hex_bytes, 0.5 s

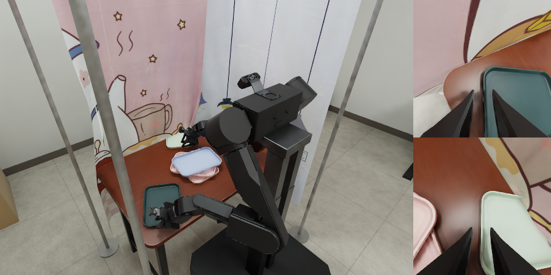R -137 855 1184, -70 71 8, -17 -28 94, 30. L -196 853 632, -71 70 11, -15 -31 94, 31. Camera 892, 0 56 83, 100 0 0

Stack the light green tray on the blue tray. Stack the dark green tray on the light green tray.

7F5805801800800800AF8800800800800800800AD7
